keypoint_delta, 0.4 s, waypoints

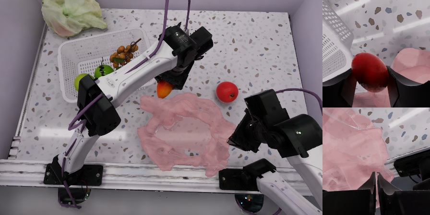R 206 658 131, -13 96 26, 82 25 -52, 2. L 10 675 338, -11 95 29, 90 22 -38, 50. Camera 798, -1 94 34, 100 1 0

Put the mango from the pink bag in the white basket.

R500501503505500501497497506 L507450507514486537529501515
